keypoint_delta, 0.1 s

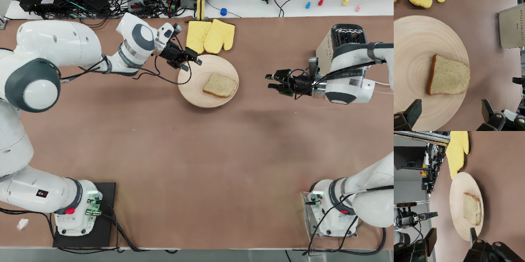R 288 845 529, -80 45 40, 41 89 -19, 51. L -23 869 622, 73 67 -10, 65 -74 -18, 85. Camera 1041, -2 94 35, 100 2 0

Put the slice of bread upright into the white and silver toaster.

R485546491499477508492490510 L523519523486516475487502484
